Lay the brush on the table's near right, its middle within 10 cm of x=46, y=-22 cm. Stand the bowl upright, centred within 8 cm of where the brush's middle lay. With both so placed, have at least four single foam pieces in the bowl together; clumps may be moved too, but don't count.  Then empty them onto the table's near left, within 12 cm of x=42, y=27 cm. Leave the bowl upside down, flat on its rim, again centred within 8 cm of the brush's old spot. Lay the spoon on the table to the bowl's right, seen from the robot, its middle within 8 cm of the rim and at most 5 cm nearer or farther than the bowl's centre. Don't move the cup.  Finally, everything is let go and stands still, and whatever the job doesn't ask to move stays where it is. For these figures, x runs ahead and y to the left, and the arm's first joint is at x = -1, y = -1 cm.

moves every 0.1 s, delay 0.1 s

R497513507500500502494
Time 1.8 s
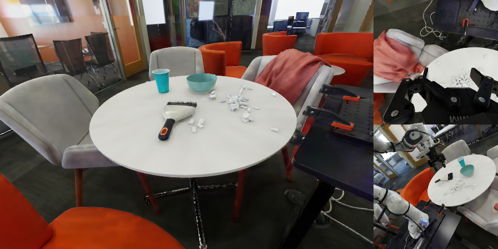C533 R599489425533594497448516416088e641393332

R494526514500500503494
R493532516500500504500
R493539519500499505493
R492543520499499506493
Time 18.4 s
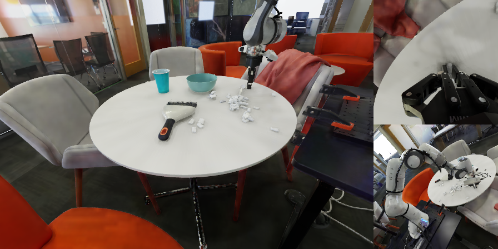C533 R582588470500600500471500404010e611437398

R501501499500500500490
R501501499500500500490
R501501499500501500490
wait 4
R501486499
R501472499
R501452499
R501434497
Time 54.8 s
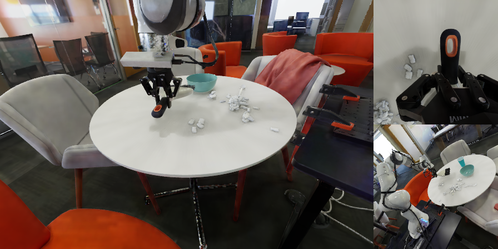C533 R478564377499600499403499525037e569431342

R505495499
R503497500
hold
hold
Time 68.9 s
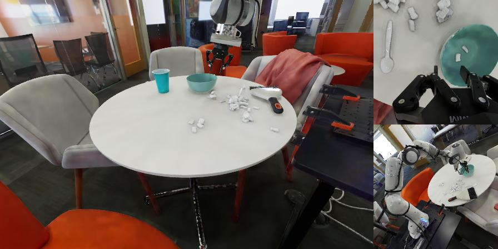C533 R535567473481598501403481516052e595436389

R501533496
R500532498503499501500
R499522501503499501500
R499512503503498501500
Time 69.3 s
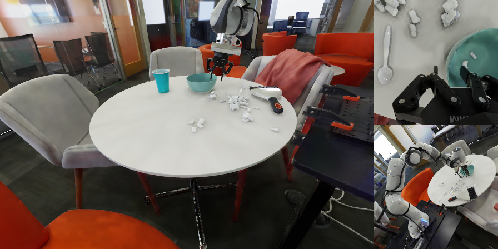C533 R535577471482598501403482517052e594440390

R499504505503498501460
R499499505503498501460
R499498505503498501460
R500499504503498501461
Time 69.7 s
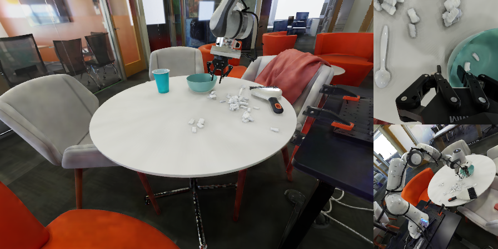C533 R535577471482598501403482517030e594442391

R500500503503498501471
R500500503502498501480
R500500503502498501490
R501501502502498501500
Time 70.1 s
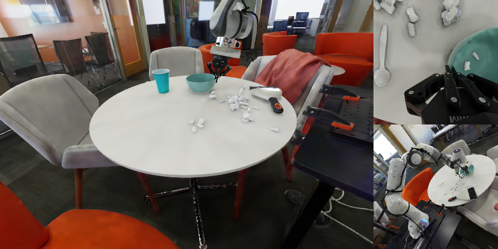C533 R535577472481598501403481517004e594442391

R502502500502498501500
R502503500502498500500
R502503500502498500496
R502503500502497500496
R502503500502497500496
R502503500502497500496
R502488500502497500496
R502473500502497500496
R502460499
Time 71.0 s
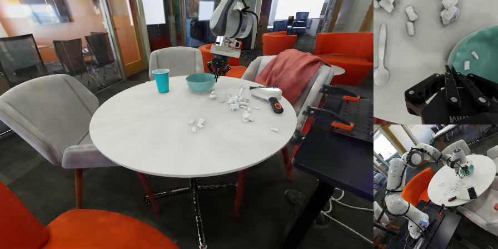C533 R534576472481598502403481517004e594441391

R503450498
R506459495
R509471492
R511484491
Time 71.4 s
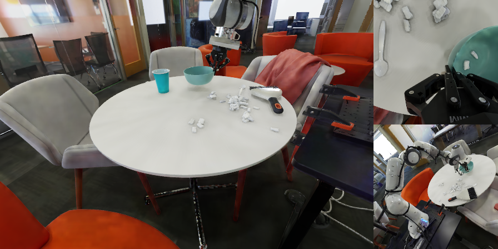C533 R532566474479598503404478516004e595437389

R511492491
R510495492
R509494493
R507493495
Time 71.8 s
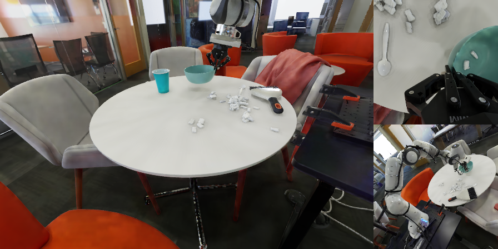C533 R533566473479598502404479516004e596435388

R506493496
R506493496
R506493496
R505493497
R505493497
R505493497
R505493497
R505493497
R505494497
R504494497
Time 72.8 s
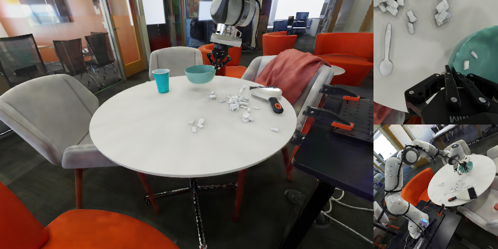C533 R534565472480598502403480516004e596434388

R503496497
R503497498
R502499499
R502499499
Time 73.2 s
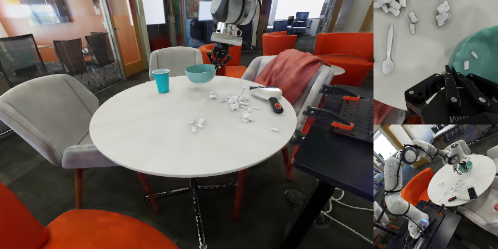C533 R535564472480598502403480515004e596433387

R502499499
R502499499
R501499500
R501498500
R501498500
R494498487
R487499474501497500496
R484499469501497500497
R480498464501496500497
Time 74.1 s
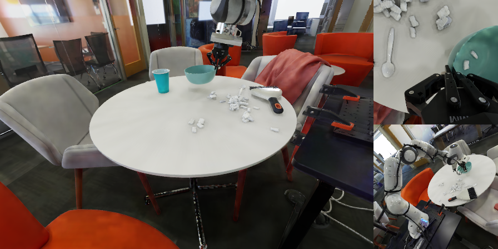C533 R532564467481598501403481513004e595432385

R478497461501497500496
R477496459502497501496
R482496468
R482497467502499501497
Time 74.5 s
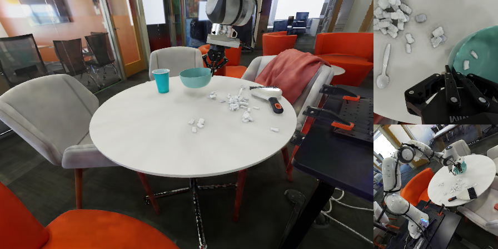C533 R526564455481598500402481507004e592429381

R482497466501499501496
R479497462501499501496
R482496470
R481496468502500501496
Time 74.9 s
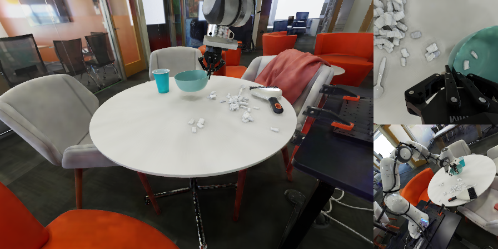C533 R520565445482598499402482503004e590427377

R480496467502499501497
R477497463501499501496
R481497470
R480497469502499501496
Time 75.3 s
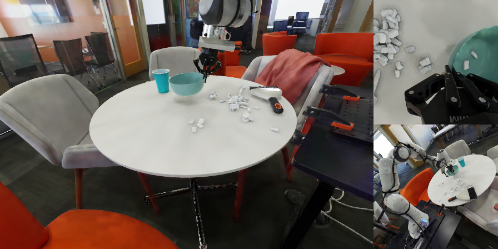C533 R514564434482598498402482500004e588425372

R480496468502499501497
R477496463502498501496
R481496470
R480496469501499502497
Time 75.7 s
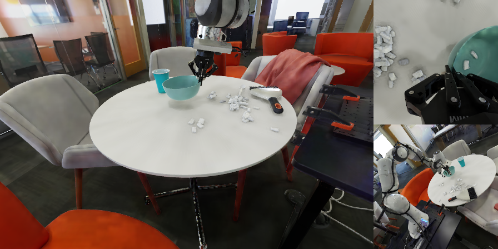C533 R509564423482598498402482496004e586424368

R479497468501499502496
R477497464501499501497
R480497472
R478498469502499501497
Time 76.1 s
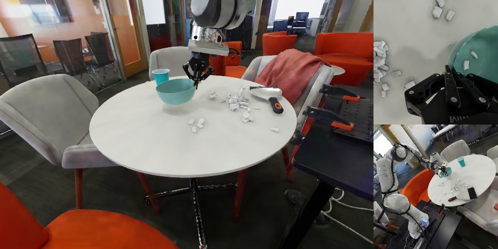C533 R503564413482598497402482492004e584423364

R478500468502499502497
R476501465502498502497
R481501472
R484514480
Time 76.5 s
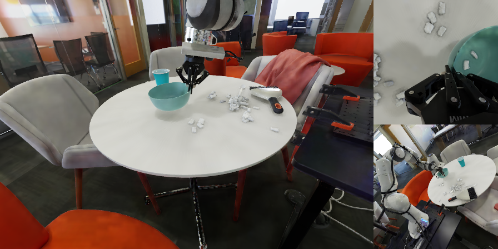C533 R498565402482598497402482488004e582423360

R487528487
R490531494
R490532499
R490528502501502502497
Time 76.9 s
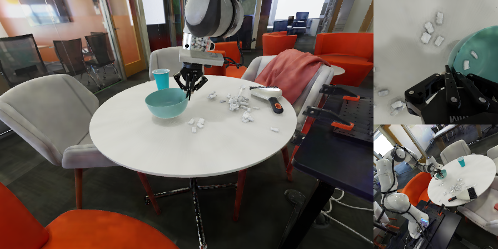C533 R498571398483598497402482487004e579425359

R487522504501502502496
R486519505501502502497
R485514505501502502537
R486510505501502503537
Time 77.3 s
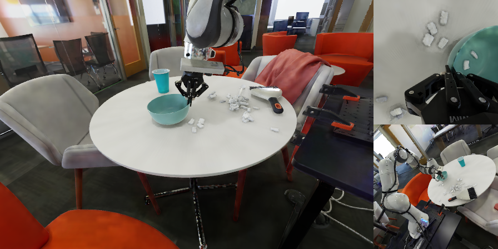C533 R498575398483599497402483487006e577428360

R486507504501502503534
R487506504500502503525
R488506503500502502516
R489507503500502502507
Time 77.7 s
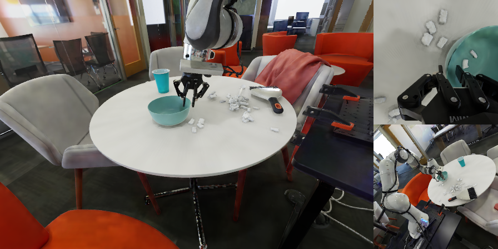C533 R497575398483598498402483487040e577429360

R489507503500502502500
R490507503500502502500
R490507503500502502500
R490507503500502502500
R490507503500502502500
R490507503500502502500
R490507503500502502500
R494489503
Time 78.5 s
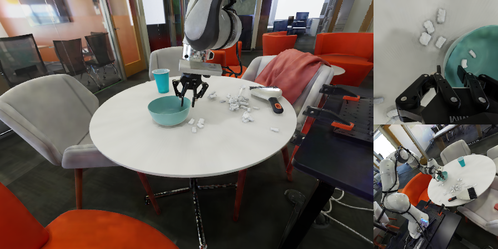C533 R496576398482598498402481488040e577430360

R497470503
R513463504501497500500
R530461503501493498500
R544466502500490496500
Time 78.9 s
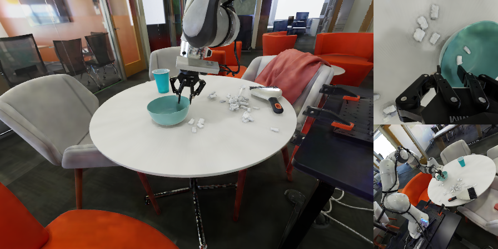C533 R494571400479598499403480487040e578428361

R556475501500487495500
R561483500500485495500
R563489498500484495500
R550491496500487496500
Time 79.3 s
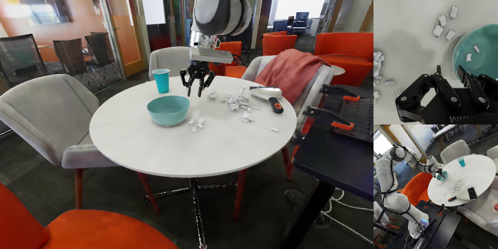C533 R508567403483599498404484476040e585421362

R549491496501486496495
R549490497501485497495
R553491498502484497500
R544490499501487498500
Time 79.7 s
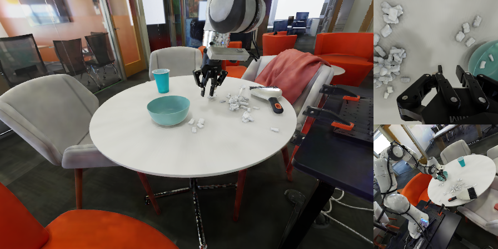C533 R520568404488599497408487464035e590418364

R546490500502487498500
R548490500502486498500
R553490500502484497500
R544490499502487498500
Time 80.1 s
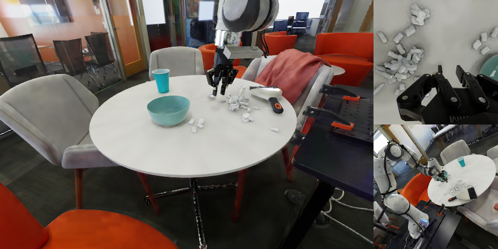C533 R532568406491600497412491453035e594415365

R545490500502487498500
R546490500502486498500
R551491500502484498500
R542490500502487498500
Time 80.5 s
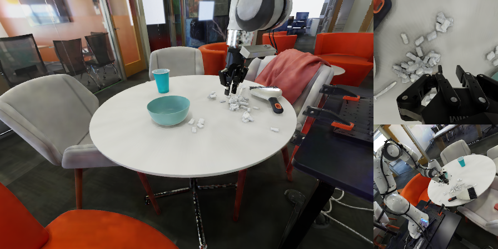C533 R544569407494600497418494443035e599412366

R544490500502487498494
R545490501502486498494
R551491502503484498495
R543491502502487498500
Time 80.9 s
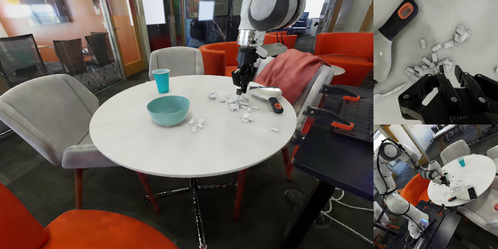C533 R555569408497600498425496434029e603410367

R542498502502488498500
R537504502502488498500
R535508502503488499500
R532510502503490499500
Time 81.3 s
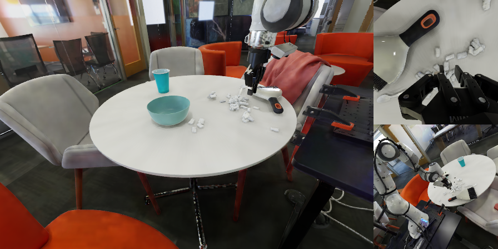C533 R566571409499600499433498426029e606410369

R523508501502492499500
R516510501501495499500
R509510501501496500500
R507511502501497500500
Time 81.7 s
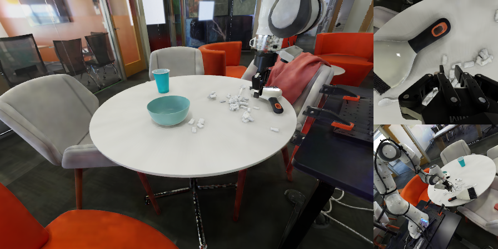C533 R570574409500600499436499423029e606411371

R507511503
R507511504
R506510505
R506510506
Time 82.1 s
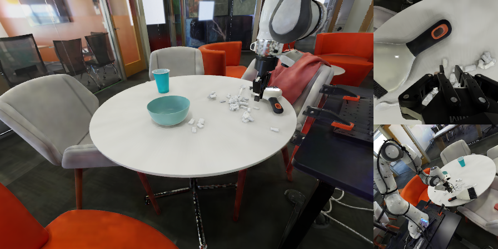C533 R571578408500600499436499423029e604413373

R505509506
R505506506
R505503506
R504501506
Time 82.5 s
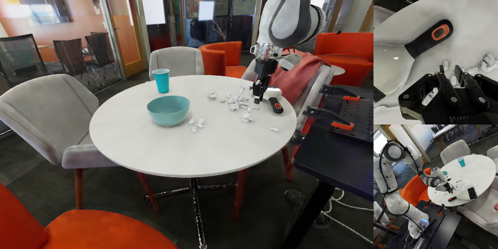C533 R571580408500600499436499423029e603415374

R504499506
R504499505
R503499504
R503499503
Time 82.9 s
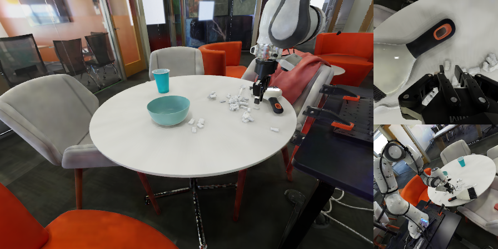C533 R572580409500600500437499423029e603415375

R503499503
R503499503
R503499503
R503499503
R503499502
R502499501
hold
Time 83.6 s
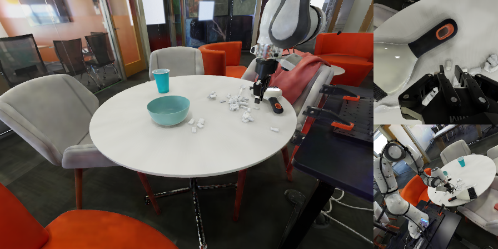C533 R572580410500600500437500422029e603415375

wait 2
R500502499500501500500
R499505498500503500500
R499507497500504500500
R498509496500505500500
R498510495500507500500
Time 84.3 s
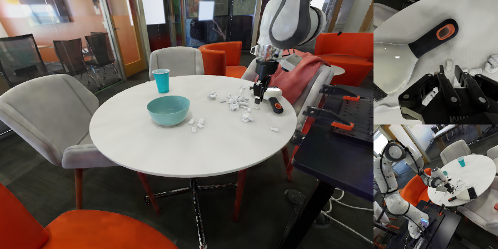C533 R573581410499600500437500422029e603416376

R497510495500508500500
R496511496500507499500
R496511497500506499500
R495511498500505500500
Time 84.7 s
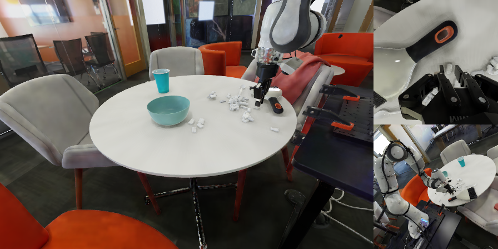C533 R573584409500600500435500424029e601418377

R495511499500504500500
R496510499500504500500
R496509499500504500500
R496508499500504500500
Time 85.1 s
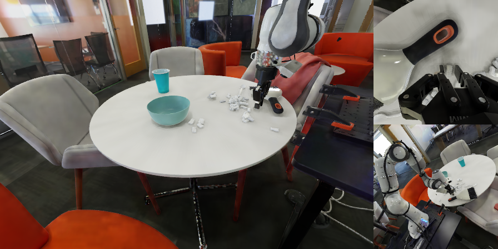C533 R573586409500600500435500424029e600420378

R496507499500504500500
R497507499500504500500
R497507499500504500500
R497507499500504500500
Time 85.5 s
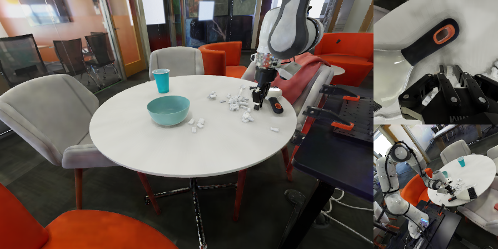C533 R573587409500600500435500424029e599421379

R497507499500504500500
R497508499500504500500
R500500500500500500500
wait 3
R500500500500500500472
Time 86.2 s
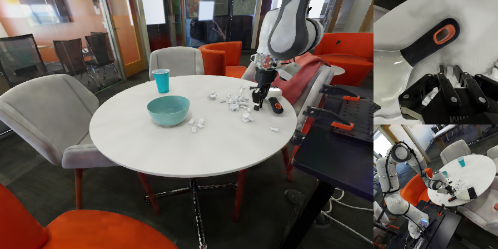C533 R573588409499600500435500424029e599421379

R500500500500500500472
R500500500500500500474
R501501500500500500485
R501501499500500500492
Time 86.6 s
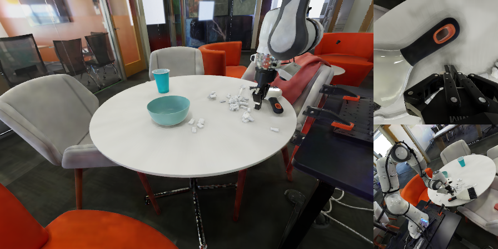C533 R572588409499600501435500424008e599421379

R501501499500501500492
R501501499500501500492
R501501499
R501501499
R501501499
R501501499
R501486499
R501472499
R501452499
R501434498
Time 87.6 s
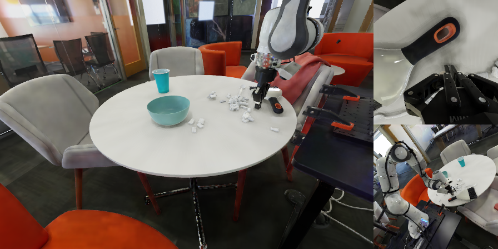C533 R572585410499600501435500424008e601418377

R502430496
R504432493
R505450491
R506468490
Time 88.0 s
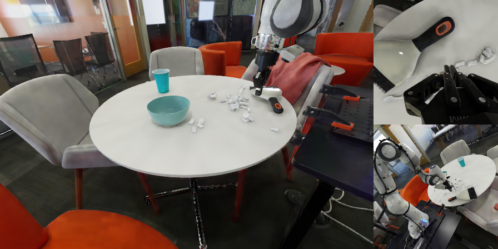C533 R571569411499600502435501424008e607409369

R505482490
R504491491
R503493493
R502493494
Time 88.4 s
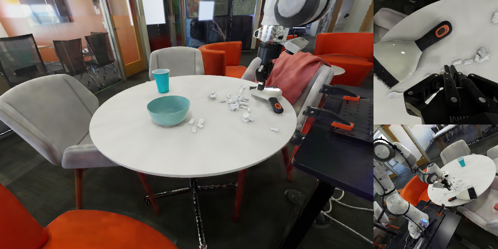C533 R572567410499600502435501424008e610406365

R501493495
R501492495
R500492495
R500492495
R500492495
R500492495
R500492495
R500492496
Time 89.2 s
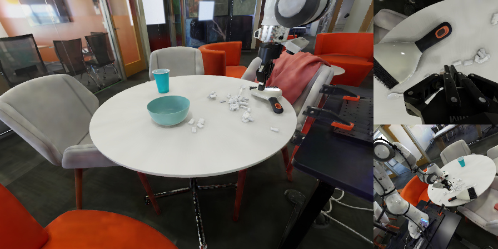C533 R573566409499600501435500424008e611405365

R499493496
R500496497
R500498497
R501499498
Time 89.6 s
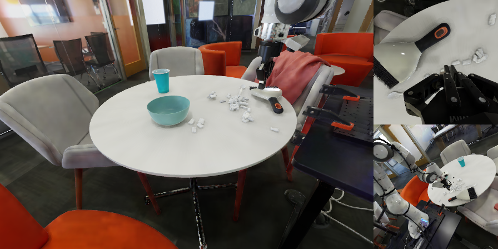C533 R573565409499600501435500424008e612404364

R500499498
hold
hold
hold
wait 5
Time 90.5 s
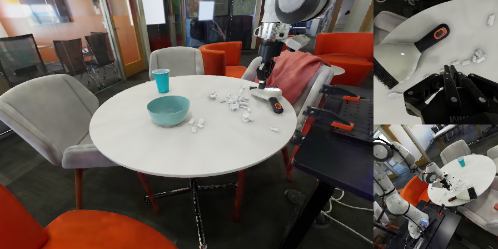C533 R573565409499600501435500424008e612404363

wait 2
R485501498
R470500496
R467500496500499500492
R458501496
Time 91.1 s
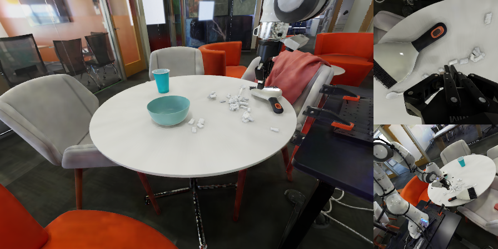C533 R568564407499600500434500425008e611404362

R454503497
R450506497500498499492
R461508499
R460511500
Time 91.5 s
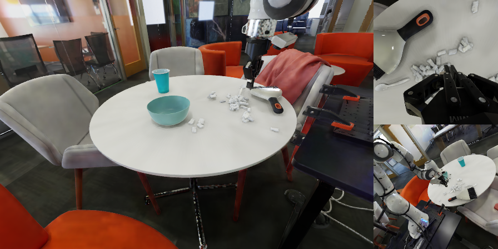C533 R556561405498600500435499424008e607405360

R458512501
R452512500
R462512501
R460513501500498498492
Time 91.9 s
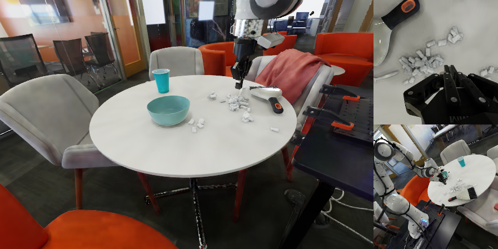C533 R544561403498600500435499424008e603407360

R459513501500498498492
R452513501501498498492
R462513501
R460514500501498498492
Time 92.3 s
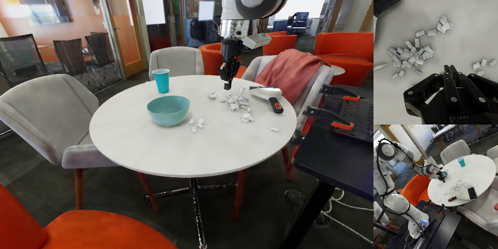C533 R533561401498600500435498424008e598409360

R458514500501498498492
R453514501501498498492
R462514502
R460515502501498498492
